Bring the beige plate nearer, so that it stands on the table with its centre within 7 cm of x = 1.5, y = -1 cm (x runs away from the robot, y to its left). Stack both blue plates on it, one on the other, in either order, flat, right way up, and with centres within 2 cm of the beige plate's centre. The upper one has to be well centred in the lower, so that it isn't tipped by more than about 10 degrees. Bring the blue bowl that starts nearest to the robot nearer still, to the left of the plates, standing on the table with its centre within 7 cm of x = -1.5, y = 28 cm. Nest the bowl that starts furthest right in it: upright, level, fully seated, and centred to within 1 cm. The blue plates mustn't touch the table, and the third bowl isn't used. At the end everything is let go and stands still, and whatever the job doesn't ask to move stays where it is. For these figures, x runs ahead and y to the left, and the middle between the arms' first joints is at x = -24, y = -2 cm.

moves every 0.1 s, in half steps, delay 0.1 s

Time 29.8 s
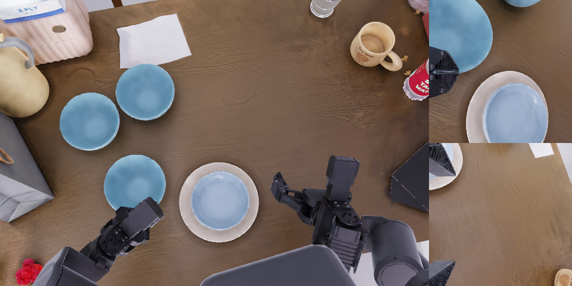C576 R551747295488580559598519494108e621698202 L470763279532583545565516425003e415692179

L486446484
L482454475
L487476480
L495492493
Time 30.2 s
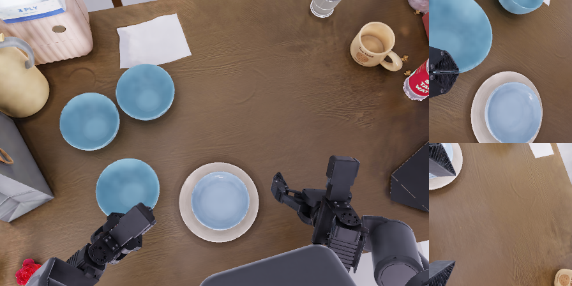C576 R551747295488580559598519494108e621698202 L467754275532584545565516426003e413688175

hold
hold
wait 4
L489500482
L477500464
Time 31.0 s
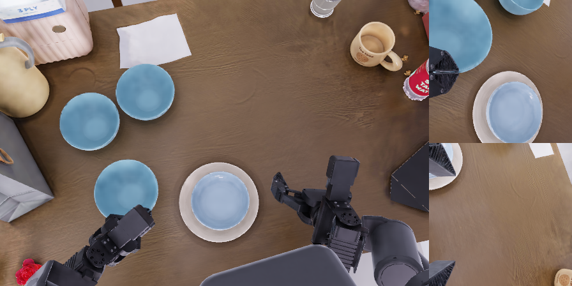C576 R551747295488580559598519494108e621698202 L466753274532583545565516425003e413685172

L461504437
L452504422500500502498
L442512406
L437516397497498504498
